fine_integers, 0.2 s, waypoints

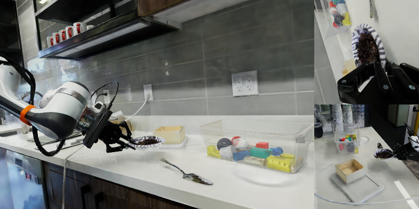R 553 28 70, 66 -45 -59, -47 36 -80, 12. Camera 16 -514 266, 79 61 -6, 60 -79 -9
55325,2767,6965,-11170,22061,-10918,1231

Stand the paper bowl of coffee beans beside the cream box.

54219,2527,7462,-11425,22186,-11053,1151
